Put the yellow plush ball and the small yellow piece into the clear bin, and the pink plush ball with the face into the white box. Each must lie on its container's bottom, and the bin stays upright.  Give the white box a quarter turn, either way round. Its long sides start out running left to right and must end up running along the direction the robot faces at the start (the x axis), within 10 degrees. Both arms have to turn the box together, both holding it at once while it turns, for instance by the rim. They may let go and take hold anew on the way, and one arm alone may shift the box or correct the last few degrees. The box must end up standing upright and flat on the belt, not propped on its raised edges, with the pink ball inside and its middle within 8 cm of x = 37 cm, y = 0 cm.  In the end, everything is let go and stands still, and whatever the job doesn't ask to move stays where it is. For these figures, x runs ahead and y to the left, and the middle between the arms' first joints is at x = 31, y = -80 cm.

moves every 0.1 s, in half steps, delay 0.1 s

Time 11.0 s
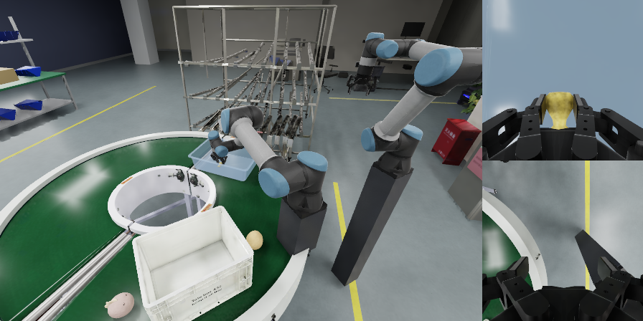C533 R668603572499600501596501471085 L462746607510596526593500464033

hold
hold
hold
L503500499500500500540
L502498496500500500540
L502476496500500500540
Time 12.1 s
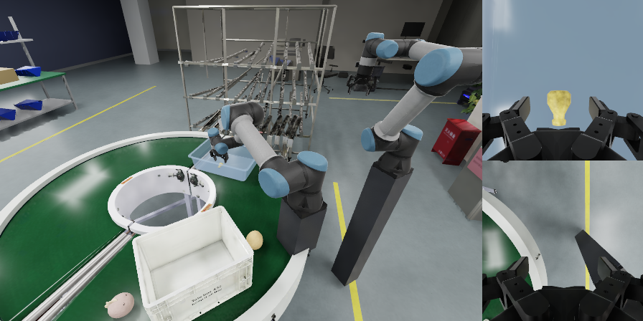C533 R668603572499600501596501471085 L462735607511596526593500464080

L480300454499504502500
L468302426499506502500
L452332386497510501500
L438358355496514503500
L427394329496516503500
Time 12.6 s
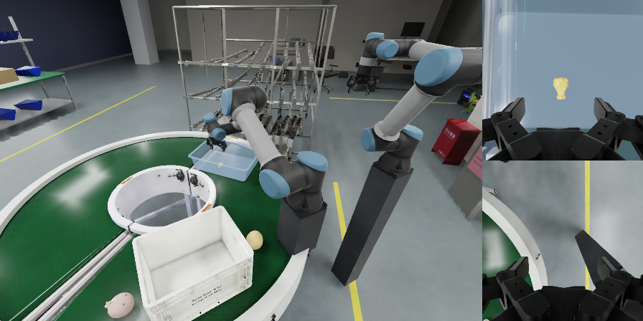C533 R668603572499600501596501471085 L457708597511596525592500461085

L421420313496518503500
R468516488498500499500 L418440302496518503500
R437532478496500498500 L416450297498518504500
R392556462492500498500 L414456296498518504500
R357574451490500497500 L415458294498518504500
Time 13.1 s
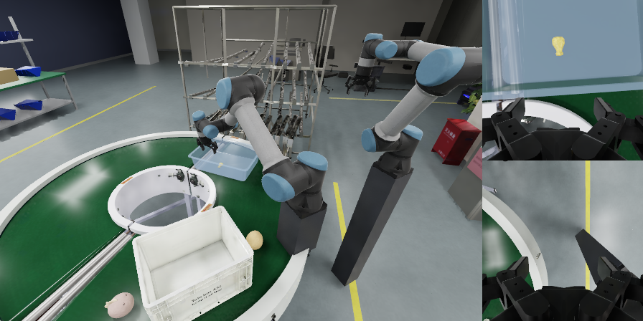C533 R663605571499600500596501471085 L445699569511597522588501453085

R333588441488500496500 L415460294496518503500
R318596436488500496500 L415460294496518503500
R310600432487500496500 L415462294496518503500
R308602428487500496500 L415462294496518503500
R306602428487498496500 L415462294496518503500
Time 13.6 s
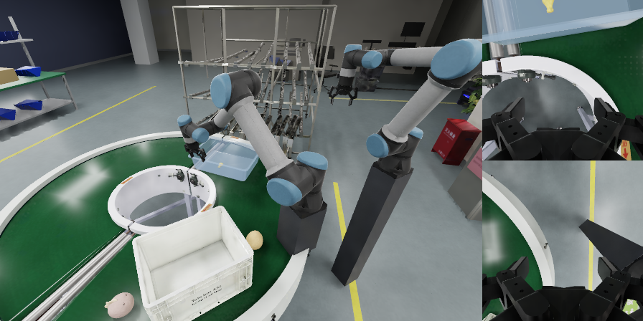C533 R637619562501600494596497471085 L431694538512597520583501444085

R304602427487498496500 L415462294496518504500
R301602428488498496500 L415460294496518504500
R301602428488500496500 L415460294497518505500
R301602428488500496500 L415460294498518504500
R301602428488500496500 L415462294498518504500
